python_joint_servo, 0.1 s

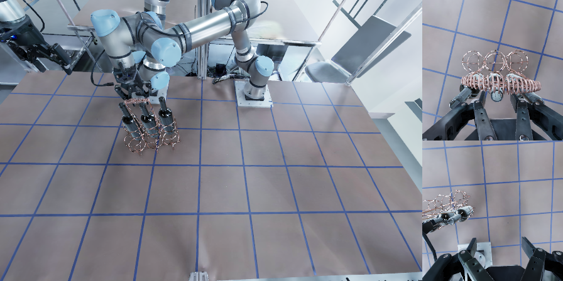R joints 47 -107 97 -82 -91 -40, 357 -527 404, -1 -2 -100, -4 -100 2, 88. L joints -143 -123 -59 -85 96 -68, 363 -272 270, 9 3 -100, 26 -96 -1, 53. Camera 871 -1 817, -50 6 -86, 1 100 7
right.servo_j([0.820, -1.867, 1.689, -1.426, -1.585, -0.698])
right.gripper.move(0.088)
left.servo_j([-2.498, -2.151, -1.038, -1.486, 1.684, -1.179])
left.gripper.move(0.053)

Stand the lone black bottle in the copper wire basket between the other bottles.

left.servo_j([-2.506, -2.143, -0.942, -1.588, 1.684, -1.187])
left.gripper.move(0.052)
